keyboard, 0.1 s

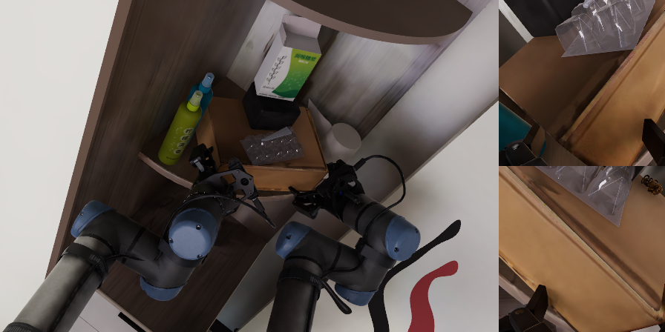R 512 896 738, -36 54 76, 59 -50 63, 88. L 305 891 701, 30 43 85, 74 46 -49, 88. Camera 1415, 31 74 60, 92 -38 0

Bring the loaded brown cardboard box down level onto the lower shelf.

R> d1 s6 x1 L> d1 s6
